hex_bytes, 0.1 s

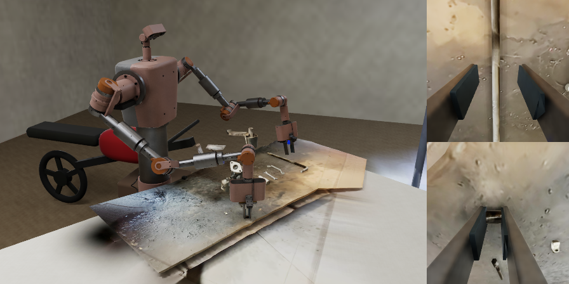R 141 849 1435, 1 100 0, -99 1 -12, 15. L 426 798 2033, 16 97 -19, -76 0 -64, 42. Camera 865, 0 34 94, 100 0 0

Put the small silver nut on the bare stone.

80C7F37827F78057FAFFF80080080080080080074A
